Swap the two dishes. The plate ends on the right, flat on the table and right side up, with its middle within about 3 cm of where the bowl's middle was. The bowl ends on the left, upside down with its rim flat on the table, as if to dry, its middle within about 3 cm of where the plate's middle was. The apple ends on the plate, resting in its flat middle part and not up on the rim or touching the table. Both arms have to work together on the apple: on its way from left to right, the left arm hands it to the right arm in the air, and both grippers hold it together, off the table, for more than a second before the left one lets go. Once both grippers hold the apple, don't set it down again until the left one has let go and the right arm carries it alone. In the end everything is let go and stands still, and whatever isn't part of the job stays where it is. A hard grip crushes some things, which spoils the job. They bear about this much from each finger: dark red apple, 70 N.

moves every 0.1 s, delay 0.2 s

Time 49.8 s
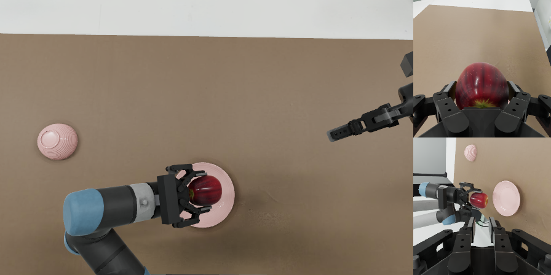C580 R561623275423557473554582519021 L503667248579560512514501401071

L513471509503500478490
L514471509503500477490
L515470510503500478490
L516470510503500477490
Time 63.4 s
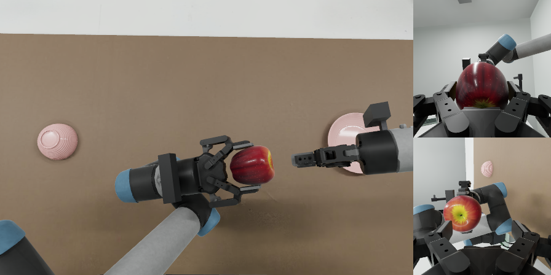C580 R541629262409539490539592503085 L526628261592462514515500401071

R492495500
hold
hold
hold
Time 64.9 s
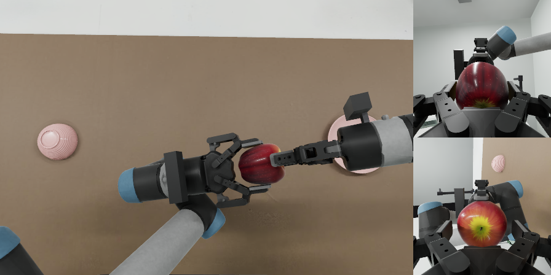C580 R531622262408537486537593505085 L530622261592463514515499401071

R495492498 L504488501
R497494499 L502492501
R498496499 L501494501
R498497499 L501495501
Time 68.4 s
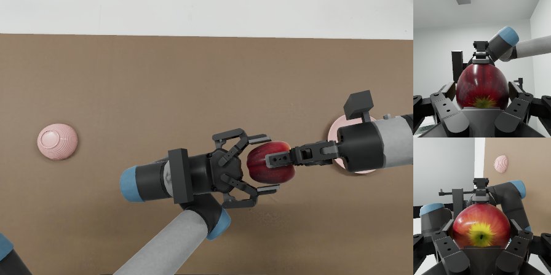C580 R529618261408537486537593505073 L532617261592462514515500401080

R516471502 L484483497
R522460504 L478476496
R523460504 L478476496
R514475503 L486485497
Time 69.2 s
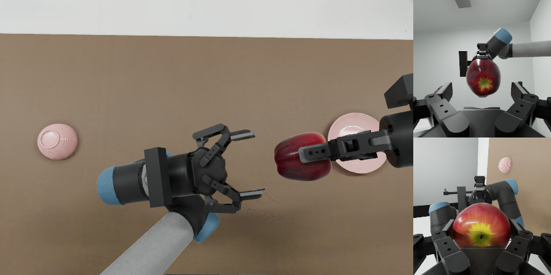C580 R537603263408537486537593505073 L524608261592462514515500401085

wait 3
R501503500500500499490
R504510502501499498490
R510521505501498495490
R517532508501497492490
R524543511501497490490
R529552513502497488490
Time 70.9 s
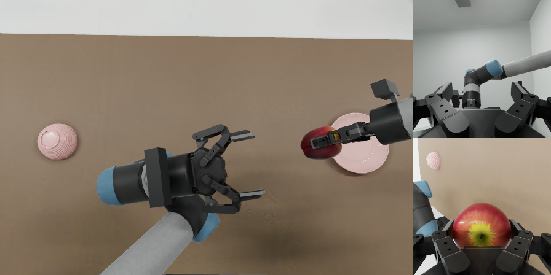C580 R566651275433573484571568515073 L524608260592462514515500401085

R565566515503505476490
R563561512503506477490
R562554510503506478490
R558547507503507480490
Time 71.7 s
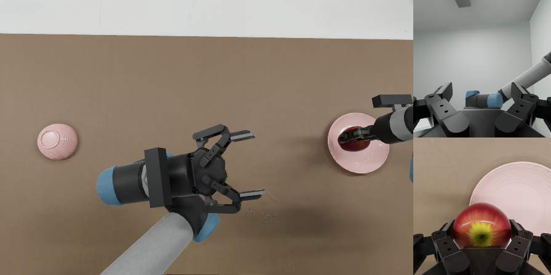C580 R612696285485599497599515507073 L524608260592462514515500401085

R525515499501504492490
R515509498501503495490
R507504498
R503502498
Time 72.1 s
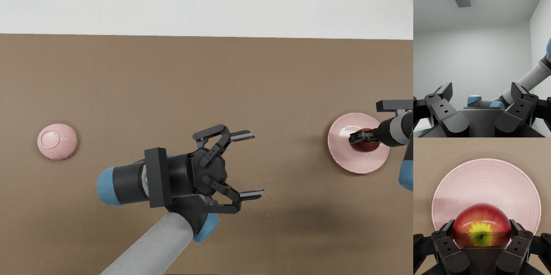C580 R624702285499600500600501502073 L524608260592462514515500401085

hold
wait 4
R500505501
R500511502
R500512502
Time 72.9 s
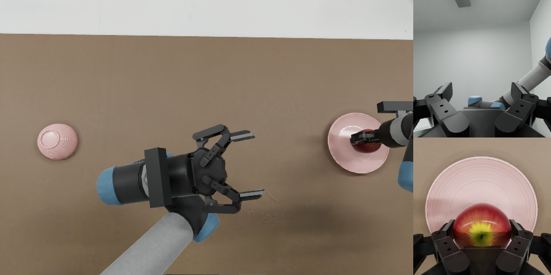C580 R625703285500600500600500500073 L524608260592462514515500401085

R500509500
R500505500
R499504500
R499502500500500500514
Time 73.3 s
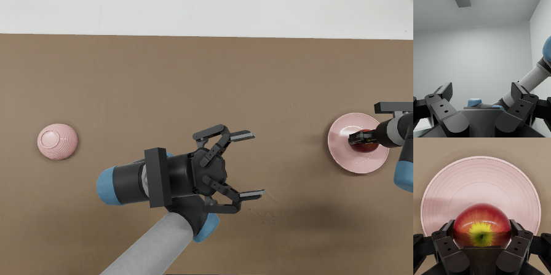C580 R625707285500600500600500500073 L524608260592462514515500401085

R499501500500500500512
R499501500500500500512
R500500500500500500507
R500476500
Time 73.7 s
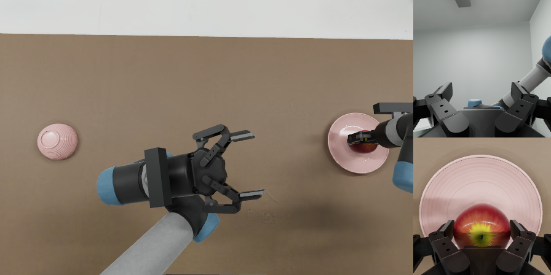C580 R625707285500600500600500500081 L524608260592462514515500401085

R499452500
R500432501
R500431501
R500455501
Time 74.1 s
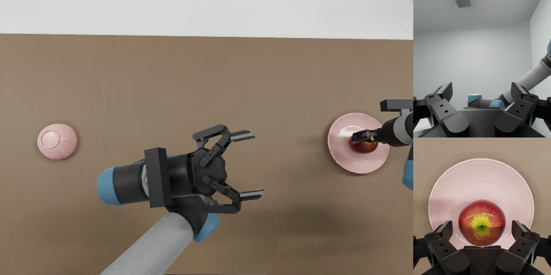C580 R625697285500600500600500500085 L524608260592462514515500401085

R500480501
R500498501
R500498501
hold
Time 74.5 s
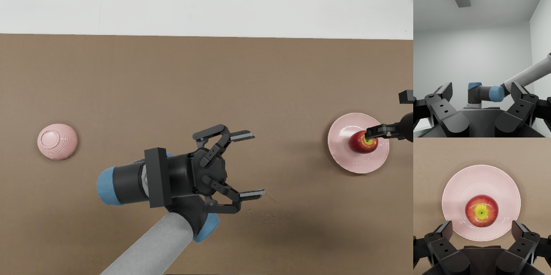C580 R625684285500600500600500500085 L524608260592462514515500401085

hold
hold
hold
hold
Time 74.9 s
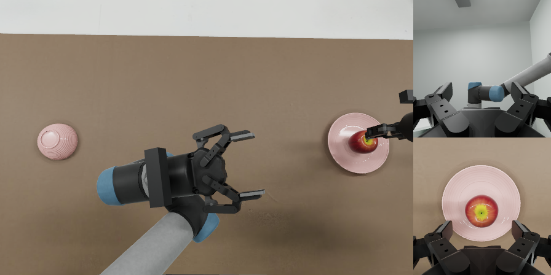C580 R625683285500600500600500500085 L524608260592462514515500401085

hold
hold
hold
hold
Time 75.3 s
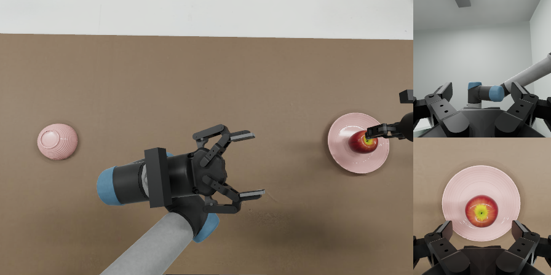C580 R625683285500600500600500500085 L524608260592462514515500401085

hold
hold
hold
hold
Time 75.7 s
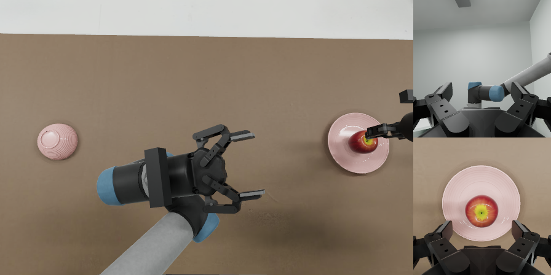C580 R625683285500600500600500500085 L524608260592462514515500401085

done
